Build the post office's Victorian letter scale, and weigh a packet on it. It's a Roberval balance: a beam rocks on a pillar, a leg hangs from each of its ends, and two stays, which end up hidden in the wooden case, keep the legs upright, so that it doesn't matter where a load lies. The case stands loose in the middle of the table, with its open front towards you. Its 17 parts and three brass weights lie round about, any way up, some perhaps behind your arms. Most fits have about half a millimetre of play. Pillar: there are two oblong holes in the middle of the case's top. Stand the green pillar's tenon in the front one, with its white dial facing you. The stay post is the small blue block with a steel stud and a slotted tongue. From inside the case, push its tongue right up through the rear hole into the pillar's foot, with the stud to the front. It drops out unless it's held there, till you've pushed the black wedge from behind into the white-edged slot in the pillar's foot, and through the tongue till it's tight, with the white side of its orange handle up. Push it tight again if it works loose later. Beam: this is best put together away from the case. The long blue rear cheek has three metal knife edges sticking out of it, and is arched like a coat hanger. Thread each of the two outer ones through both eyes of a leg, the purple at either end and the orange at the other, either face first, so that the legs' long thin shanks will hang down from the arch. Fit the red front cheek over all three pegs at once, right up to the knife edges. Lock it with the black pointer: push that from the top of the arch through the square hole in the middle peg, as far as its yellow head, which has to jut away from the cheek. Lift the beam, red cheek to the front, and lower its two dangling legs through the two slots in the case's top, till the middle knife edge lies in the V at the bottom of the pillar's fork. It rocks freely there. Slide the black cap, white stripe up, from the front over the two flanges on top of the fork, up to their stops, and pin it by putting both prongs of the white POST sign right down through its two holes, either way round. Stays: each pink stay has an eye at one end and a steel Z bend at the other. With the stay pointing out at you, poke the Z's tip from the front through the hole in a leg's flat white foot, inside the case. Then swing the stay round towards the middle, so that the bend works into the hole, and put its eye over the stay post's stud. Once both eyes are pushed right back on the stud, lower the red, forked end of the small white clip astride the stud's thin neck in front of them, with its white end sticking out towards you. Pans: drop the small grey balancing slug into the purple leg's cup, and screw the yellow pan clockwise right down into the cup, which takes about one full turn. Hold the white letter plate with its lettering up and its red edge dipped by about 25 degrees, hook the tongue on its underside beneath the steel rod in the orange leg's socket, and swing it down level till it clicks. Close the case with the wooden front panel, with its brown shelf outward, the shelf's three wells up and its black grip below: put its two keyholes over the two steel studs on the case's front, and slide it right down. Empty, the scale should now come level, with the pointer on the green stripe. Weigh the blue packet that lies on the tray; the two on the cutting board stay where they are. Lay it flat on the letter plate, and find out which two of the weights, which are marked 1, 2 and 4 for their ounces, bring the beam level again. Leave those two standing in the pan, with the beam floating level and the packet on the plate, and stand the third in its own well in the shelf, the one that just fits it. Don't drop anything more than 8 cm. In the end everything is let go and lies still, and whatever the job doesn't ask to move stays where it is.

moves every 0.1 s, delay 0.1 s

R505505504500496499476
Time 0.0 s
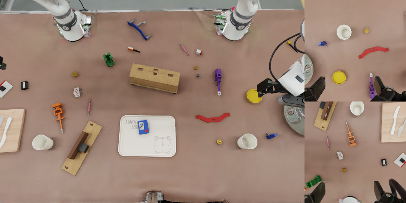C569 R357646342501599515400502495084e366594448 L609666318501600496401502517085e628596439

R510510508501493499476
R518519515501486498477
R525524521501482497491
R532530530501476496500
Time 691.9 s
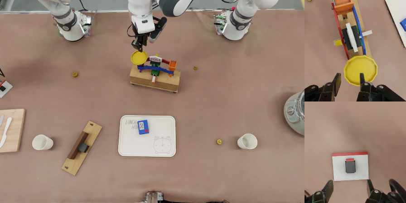C569 R275742368500600501559500581060e346604430 L486690392498600495457494410034e593602452

L486508480503473499500
L488509480503475498500
L489516480501481498500
L490522480500485498500
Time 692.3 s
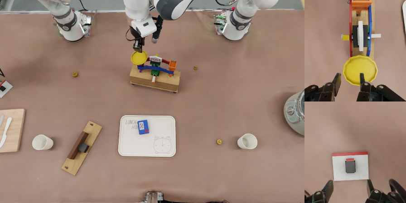C569 R275742368500600501559500581060e346604430 L484690391499600502482501402034e589605451

L491525481499490499500
L492526482498492499500
L491520481497494499500
L491514481496495500500
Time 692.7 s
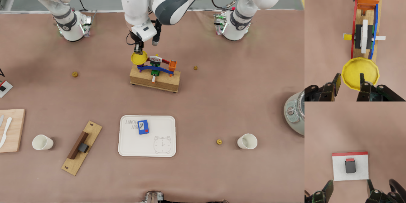C569 R275742368500600501559500581060e346604430 L484695391500600504486504401034e587606450

L491510481496495500500
L491508481496495501500
L492508482496495501500
L492508482496495500500
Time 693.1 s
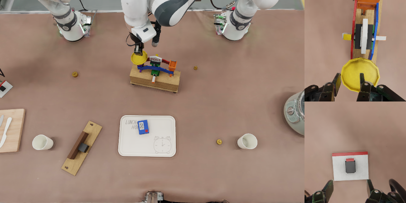C569 R275742368500600501559500581060e346604430 L484696391501600503486503401034e586606450

L492508482497495500500
L492508482497495500500
L493508482497495500500
L493508482496495500500
L493508482496495500500
L493508482496495500500
L493508482496495500500
L500500500500500500500
L500500500500500500500
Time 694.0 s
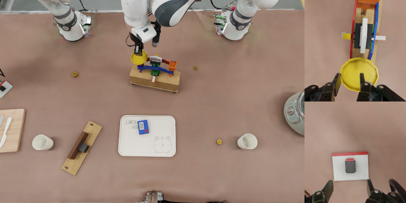C569 R275742368500600501559500581060e346604430 L484696391500600503488503401034e586606450

hold
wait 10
L498492494499499500500
L496486488497498500500
L496491487497497499500
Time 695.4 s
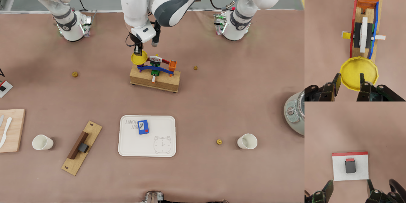C569 R275742368500600501559500581060e346604430 L483695390500600503488503401034e586607450

L497499487497497499500
L499508488497497498500
L499511489497497498500
L499514490497498498500
